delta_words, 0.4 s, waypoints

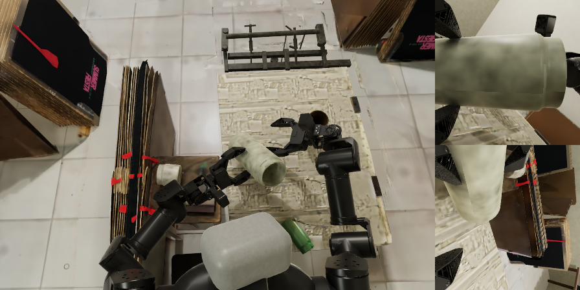R 180 1123 487, -80 55 26, 31 -1 95, 92. L 121 1130 405, 85 2 53, 31 80 -52, 92. Camera 1258, 0 93 37, 100 0 0

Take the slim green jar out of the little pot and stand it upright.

R down 2 near 1 tipaway 0 L up 6 away 2 tipnear 35 ccw 1 tipright 24 close 40
